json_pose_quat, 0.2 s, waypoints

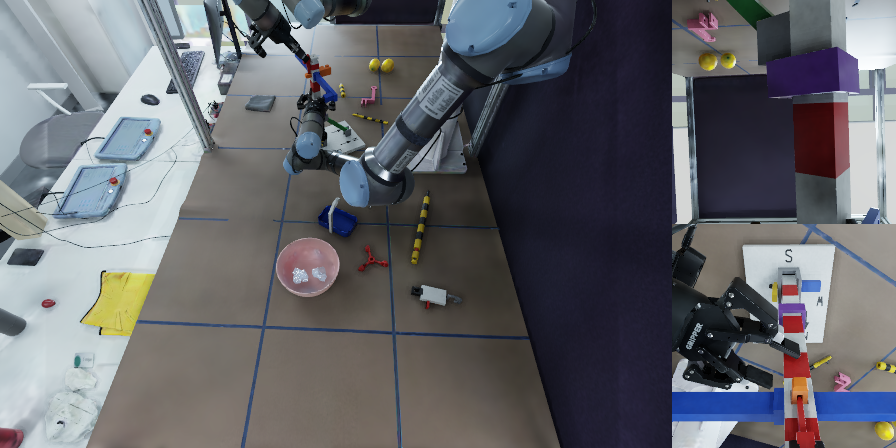R 518 -2 418, -50 -30 -81, 50 -86 1, 12. L 475 -5 286, -5 -100 0, 100 -5 -1, 57. Camera 360 1117 1016, 3 -58 -82, -100 -4 -2
{"right": {"position": [0.518, -0.002, 0.418], "rotation": [0.085, 0.920, 0.248, -0.292], "gripper": 0.012}, "left": {"position": [0.475, -0.005, 0.286], "rotation": [0.486, 0.511, 0.489, -0.513], "gripper": 0.057}}

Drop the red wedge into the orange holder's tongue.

{"right": {"position": [0.518, -0.002, 0.414], "rotation": [0.084, 0.920, 0.247, -0.292], "gripper": 0.000}}
